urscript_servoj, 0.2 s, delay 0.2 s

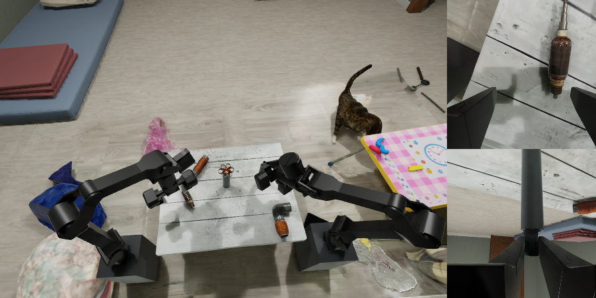R joints 49 67 37 -5 16 -168, 264 -167 144, 72 40 -57, -49 87 0, 10. L joints -50 92 70 -69 0 -78, 175 189 102, 0 1 -100, 46 -89 -1, 69. Camera -167 13 902, 56 -2 -83, -6 -100 -1
servoj([0.8603, 1.1769, 0.6372, -0.0940, 0.2841, -2.9365]) # right
rq_move(224) # right
servoj([-0.8750, 1.5994, 1.2213, -1.2042, -0.0052, -1.3610]) # left
rq_move(51) # left

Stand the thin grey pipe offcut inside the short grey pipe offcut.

servoj([0.8603, 1.1806, 0.6325, -0.0859, 0.2841, -2.9365]) # right
rq_move(181) # right
rq_move(47) # left
